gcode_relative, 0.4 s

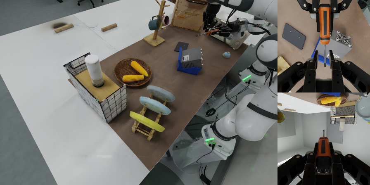R 437 -33 281, 56 80 -20, -82 57 0, 25. L 478 19 303, -12 -17 -98, -81 58 0, 28. Camera 254 958 743, 34 -44 -83, -72 -69 8

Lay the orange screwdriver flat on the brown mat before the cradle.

T1 G91 G1 X0.3 Y0.1 Z-0.5 A0.1 B0.1 C0.2 S0.3
T2 G91 G1 X-3.2 Y-1.3 Z-13.0 A0.6 B-0.5 C0.0 S28.3
